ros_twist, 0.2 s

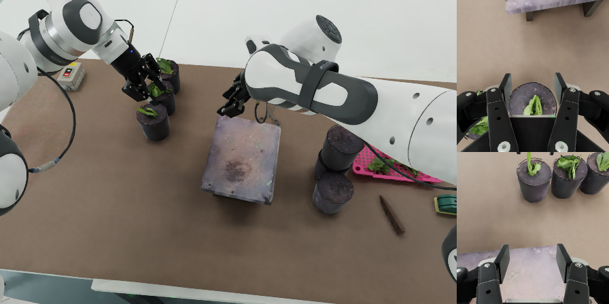R 566 75 211, 12 60 -79, 99 -17 2, 56. L 603 264 187, -10 -51 -85, -98 18 1, 56. Camera -10 5 864, 54 6 -84, 9 -100 -1

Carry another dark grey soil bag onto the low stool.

right_twist: {linear: {x: -0.020, y: -0.096, z: 0.015}, angular: {x: -0.04, y: 0.01, z: -0.01}}
right_gripper: {position: 0.056}
left_twist: {linear: {x: -0.020, y: -0.079, z: 0.002}, angular: {x: -0.01, y: -0.02, z: -0.01}}
left_gripper: {position: 0.056}
